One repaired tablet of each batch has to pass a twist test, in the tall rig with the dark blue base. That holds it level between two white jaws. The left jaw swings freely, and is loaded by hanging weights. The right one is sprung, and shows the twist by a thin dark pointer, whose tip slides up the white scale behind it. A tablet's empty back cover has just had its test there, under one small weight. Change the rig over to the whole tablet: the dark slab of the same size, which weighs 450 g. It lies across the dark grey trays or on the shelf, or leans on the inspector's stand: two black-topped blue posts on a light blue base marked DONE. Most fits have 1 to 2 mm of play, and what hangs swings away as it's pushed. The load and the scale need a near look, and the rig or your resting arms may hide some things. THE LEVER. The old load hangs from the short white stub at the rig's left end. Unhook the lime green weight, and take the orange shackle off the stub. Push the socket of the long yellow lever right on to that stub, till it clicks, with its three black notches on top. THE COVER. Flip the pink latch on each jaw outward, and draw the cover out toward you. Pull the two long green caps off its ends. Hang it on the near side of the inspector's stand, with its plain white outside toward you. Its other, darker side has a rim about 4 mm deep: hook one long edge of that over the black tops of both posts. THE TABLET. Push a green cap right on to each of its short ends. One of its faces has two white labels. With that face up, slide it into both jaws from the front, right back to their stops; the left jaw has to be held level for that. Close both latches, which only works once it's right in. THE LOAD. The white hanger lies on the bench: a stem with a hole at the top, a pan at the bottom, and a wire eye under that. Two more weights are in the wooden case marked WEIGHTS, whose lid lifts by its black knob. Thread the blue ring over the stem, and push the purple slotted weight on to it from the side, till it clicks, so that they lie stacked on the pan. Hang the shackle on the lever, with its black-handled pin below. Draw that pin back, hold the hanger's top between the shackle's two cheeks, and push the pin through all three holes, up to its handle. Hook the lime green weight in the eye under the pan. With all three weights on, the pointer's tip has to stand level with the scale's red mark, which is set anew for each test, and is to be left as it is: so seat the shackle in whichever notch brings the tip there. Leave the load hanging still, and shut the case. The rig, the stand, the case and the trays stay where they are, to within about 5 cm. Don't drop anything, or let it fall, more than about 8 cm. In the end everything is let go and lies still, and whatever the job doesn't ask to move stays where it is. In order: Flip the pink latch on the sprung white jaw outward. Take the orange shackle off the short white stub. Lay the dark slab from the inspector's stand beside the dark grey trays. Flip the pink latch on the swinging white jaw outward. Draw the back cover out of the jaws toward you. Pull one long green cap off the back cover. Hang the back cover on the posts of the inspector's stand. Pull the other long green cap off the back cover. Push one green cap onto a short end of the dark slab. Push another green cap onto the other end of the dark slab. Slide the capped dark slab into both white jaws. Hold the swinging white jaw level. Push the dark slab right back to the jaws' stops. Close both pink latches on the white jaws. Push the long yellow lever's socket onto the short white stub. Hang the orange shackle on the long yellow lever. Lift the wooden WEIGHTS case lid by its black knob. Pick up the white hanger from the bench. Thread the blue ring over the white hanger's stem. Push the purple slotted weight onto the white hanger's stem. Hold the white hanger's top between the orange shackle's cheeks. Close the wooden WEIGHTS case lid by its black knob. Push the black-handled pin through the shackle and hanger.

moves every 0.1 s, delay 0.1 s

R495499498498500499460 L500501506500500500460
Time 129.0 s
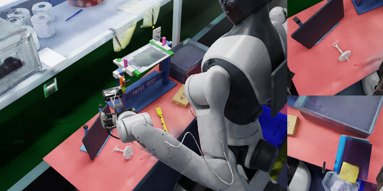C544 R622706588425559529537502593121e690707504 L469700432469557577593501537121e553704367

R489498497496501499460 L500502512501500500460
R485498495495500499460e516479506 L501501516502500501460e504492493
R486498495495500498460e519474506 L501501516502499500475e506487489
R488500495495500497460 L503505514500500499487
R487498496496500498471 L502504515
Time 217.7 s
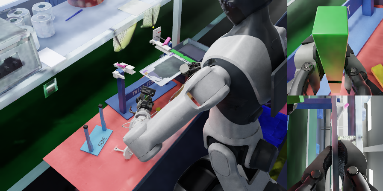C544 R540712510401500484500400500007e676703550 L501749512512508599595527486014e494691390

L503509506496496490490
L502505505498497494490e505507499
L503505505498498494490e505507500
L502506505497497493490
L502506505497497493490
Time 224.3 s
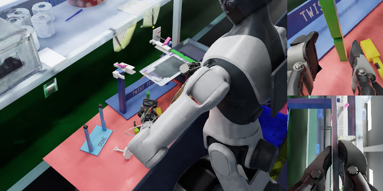C544 R540712510401500484500400500007e676703550 L503758497501513599597523496039e498689383

L502497489502500510500e505498492
L504497489502500511500
L502495488503500516500
L503497491502500510500
L504498490502500511500
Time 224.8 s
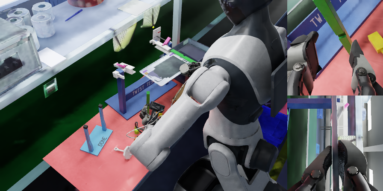C544 R540712510401500484500400500007e676703550 L504756492499508600589546498039e500688380

L506496488503500516500
L505499491501500510500
L505500492501500510500
L506497491503499516500
L509499488503499518500
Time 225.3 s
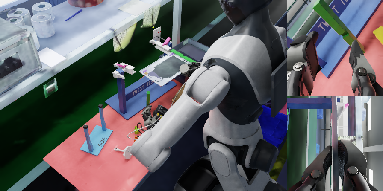C544 R540712510401500484500400500007e676703550 L506754487497502600575566501039e501688379

L511499489503500517500
R496502496500502500494 L509500491502500513500e510505494
R492504493500505501494 L506500493502499510500e511505492
R490504489499506501494 L502499494502498509500
R490505488499506501494 L503499495502499509500
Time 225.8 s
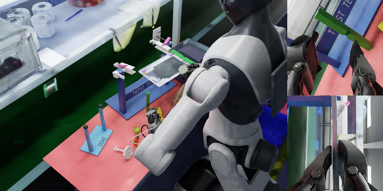C544 R538713509401500489500400499007e674707547 L511753483497495600556583506039e504689376

R491504487499505502494 L504497496501500509500
R491505488499505501494 L505496496501500509500e509500492
R490506488499506501494e483517490 L505493496501500509500e511500490
R490505488499506502494e481515493 L503493496501499509500
R493507490500503501494 L503489498501500509500
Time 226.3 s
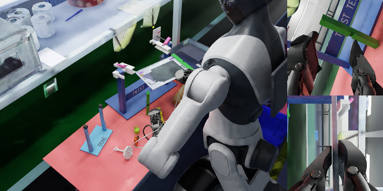C544 R534716505400498500502400499007e668716540 L513751481498492600541591508039e507689374

R495509494 L503487499500501509500
R497511496500501501494 L503485500500501509500e505491490
R497512496e489503506 L503485500499500509500e507491489
R498509496e488500510 L501490499499499505500
R499506498 L501489500500500504500
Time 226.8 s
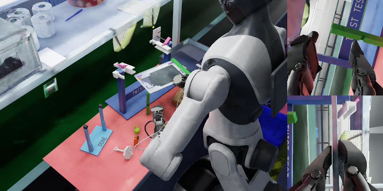C544 R532721502400497504503400499007e664719539 L515746481500493600527596507039e509686370

R500507499 L502487501499501505500
R500510499 L502485502499501506500
R500509499e491499509 L502484502499501506500e502488493
R500508498e489498511 L502485502498501506500e503488493
R499507499 L502486501499501505500
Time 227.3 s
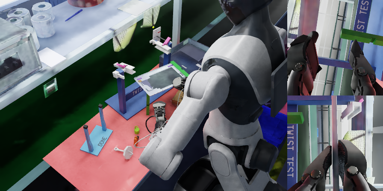C544 R532725502400497504503400499007e662719542 L517740481502494600518598505039e508682368

R499507499 L502488501499501504500
R500504499 L501489502499501504500
Re492498508 L501489502499501504500
R500498498e490498510 L501491502499501503500
L502491501499501503500
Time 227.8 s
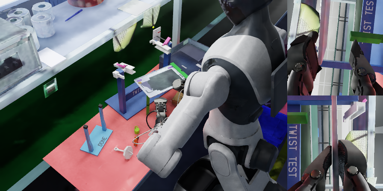C544 R532728502400497504503400499007e659719544 L517734482504497600510599503039e507676367

L501492501e501494497
L501493501500500502500e502495497
Re492498508 L501493501500500502500
Re490497510 L501494501500501502500
L500494501500501502500
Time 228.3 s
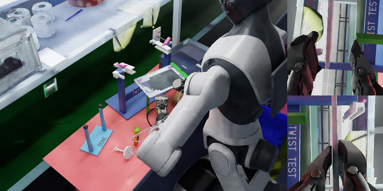C544 R531728502400497503503400499007e657718547 L518730483505498600506600502039e506673367

L500495501499500502500
L501495501
L501495501500500502500
Re490497509 L501495501
Re489496510 L501495501500501502500
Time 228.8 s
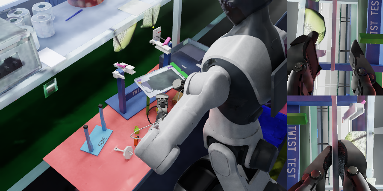C544 R531728502400497503503400499007e656717548 L519728483505499600503600501039e505670367

L501495501
L500495501499500502500
L500495501
L501495501500501501500e500496499
Re490497508 L501496501500501502500
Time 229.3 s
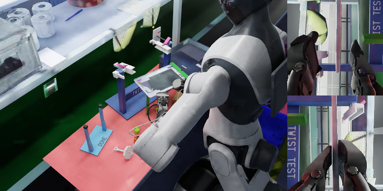C544 R531728502400497503503400498007e654716551 L519726483505500600501600500039e503668368

Re491497507 L500497500
hold
hold
hold
hold
hold
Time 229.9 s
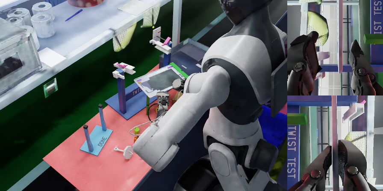C544 R531728502400497503503400498007e652716552 L519725483506500600499600500039e503667367

hold
hold
hold
L499504505500505499500
L498507510499510499500
L494506510500508500500
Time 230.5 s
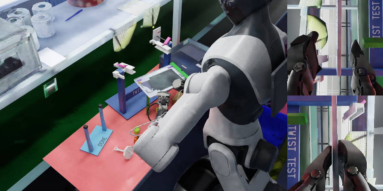C544 R531728502400497503503400499007e652715553 L520726484510501600500600499039e504668367

L496501511501504500500
Re493498505 L499501513
Re492497506 L501499515501501500500
L501500515
L501500515
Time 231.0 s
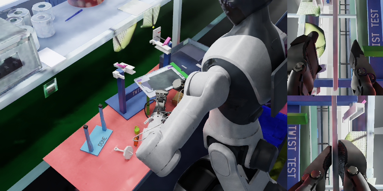C544 R532728502400497503503400498007e651715554 L520728490518501598500600499039e506676368

L502500515
L503499515
L502499514
Re492498505 L501499508500501500461
Re493498505 L501500503500501500461
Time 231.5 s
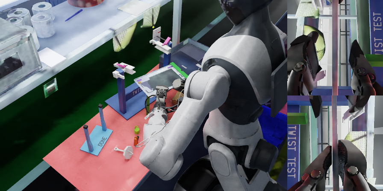C544 R532728502400497503503400499007e650715554 L520728497518501598501600499032e509683369

L500501501500500500475e504504499
L500500500500500500494e504503498
L500500500500500500494
L500500500500500500494
hold
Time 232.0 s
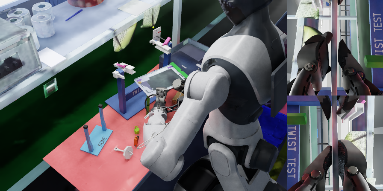C544 R531728502400497503503400499007e649714555 L520728498519501598500600499007e509684368

hold
R500501501500501500528
R500501500500501500528
R500501500500500500521
R500501500500500500505
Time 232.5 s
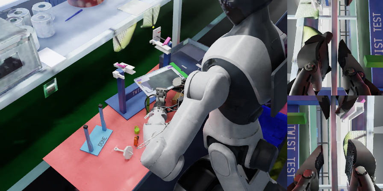C544 R531727502400497503503400498031e649714555 L520728498519501598500600499007e509684368

hold
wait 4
R506500501
R512500502
R516502503499499499500
R516502503
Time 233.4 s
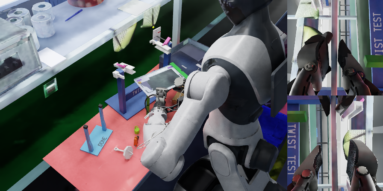C544 R533728502400496503504400499034e650713556 L520728498519501598500600499007e510684368

R515501503
R515501502500499499500e507489508
R515501503e507488509
R511500503
R508500507500498499510
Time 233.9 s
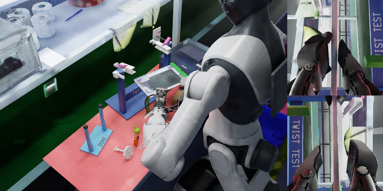C544 R542728503400497502503400500034e656708559 L520728498519501598500600499007e510684368

R506499512500496499510
R506499516501495498506
R506499516501496498500
R506499516501496498500
R506499515500496498500
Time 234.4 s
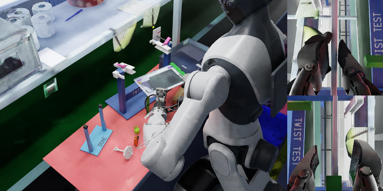C544 R545728508400500494500400501043e661700563 L520728498519501598500600499007e510684368

R506498517500496499500
R504498513
R505499513502497499500
R507499512502495498500
R508499516502495498500
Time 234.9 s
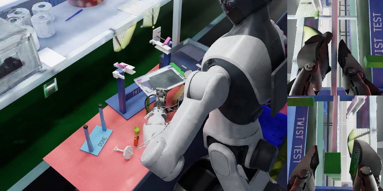C544 R548728513401503486497400501043e667691565 L520728498519501598500600499007e510684368

R508498516502495498500
R507499515502496498500
R506498514502497498500
R505498512502497499500
R504496511501497500500
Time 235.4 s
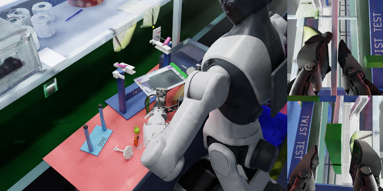C544 R552728519403507478493400499043e672682566 L520728498519501598500600499007e510684368

R503496511500497501500
R502495510500498502500
R502496510500498501500
R502496508500498501500
R501496508501498501500
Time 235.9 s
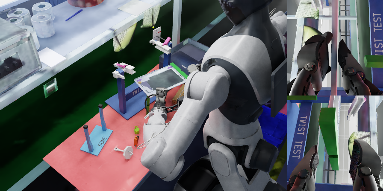C544 R554726523404505473494400500043e675678565 L520728498519501598500600499007e510684368

R501497507
R501496507500499501500
R501497506
R501497506500499501500
R501497505
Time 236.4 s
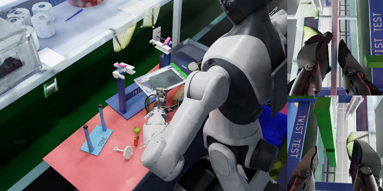C544 R555725525405504471495400500043e676676565 L520728498519501598500600499007e510684368

R501497505500499501500
R501497505
R501498506500499501500
R501497505500498501500
R500497505
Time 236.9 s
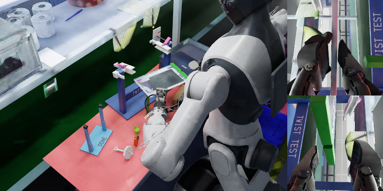C544 R556724526405503468497400501043e677675565 L520728498519501598500600499007e510684368

R500497506501499501500
R501497505
R501497505500499501500
R500498503
R499499503
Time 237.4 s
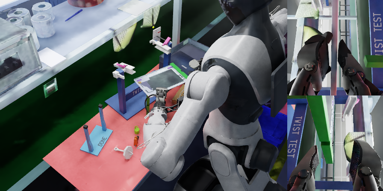C544 R557724528406502466498400501043e677674565 L520728498519501598500600499007e510684368

R499498501
R499498501
hold
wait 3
R496503499500500501493
R491507498500500501493
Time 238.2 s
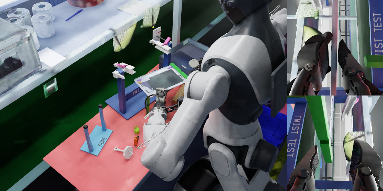C544 R556723529406501466498400501042e677675565 L520728498519501598500600499007e510684368

R488509496500499501495
R488509495
R488509495501499501500
R488509495501499502500
R492506497
